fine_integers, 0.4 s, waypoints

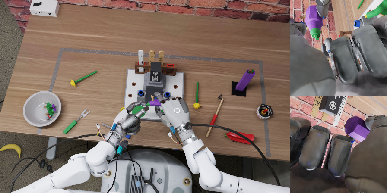R 431 -17 238, 51 47 -72, -80 -3 -59, 25, tips -24 -147 238, -21 -180 239, -2 -142 143, 18 -144 136, 36 -150 126. L 406 27 242, 44 -90 5, 57 23 -79, 39, tips -49 139 233, -47 186 233, -14 143 136, 7 145 130, 26 151 122. Camera -9 -10 1352, 38 4 -92, 10 -100 0
43102,-1658,23824,-18391,15047,-1337,2498,-2351,-14676,23829,-2140,-17986,23921,-213,-14227,14274,1785,-14431,13637,3588,-15048,12554,40555,2732,24158,1817,17439,-15723,3890,-4899,13931,23264,-4732,18551,23308,-1354,14298,13573,688,14508,13049,2564,15149,12155

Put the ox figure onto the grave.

42871,-1899,23711,-18251,15224,-1305,1621,-2370,-14639,23845,-2140,-17987,23921,-208,-14218,14283,1781,-14437,13630,3588,-15049,12554,40448,2262,23988,1781,17474,-15745,4125,-4891,13945,23261,-4725,18532,23304,-1357,14304,13567,688,14508,13049,2560,15156,12150
